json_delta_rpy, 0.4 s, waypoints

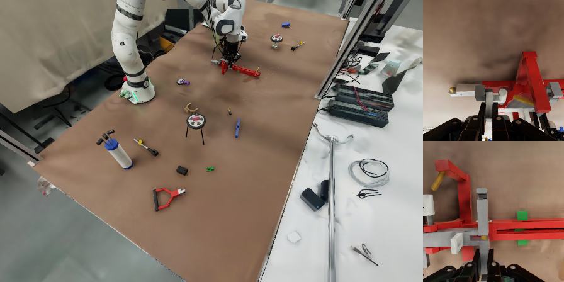R 373 -27 52, -1 -1 -100, 100 2 -1, 13. L 283 49 71, 2 -70 -71, 100 2 2, 11. Camera 855 -1124 852, -29 49 -82, 87 49 -2

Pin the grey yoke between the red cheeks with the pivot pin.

{"right": {"rotation": {"roll": 0.1, "pitch": 0.0, "yaw": 0.0}, "grip": 0.00}, "left": {"position": {"x": 0.2, "y": -12.3, "z": -1.2}, "rotation": {"roll": 0.1, "pitch": 0.0, "yaw": 0.1}, "grip": 0.00}}
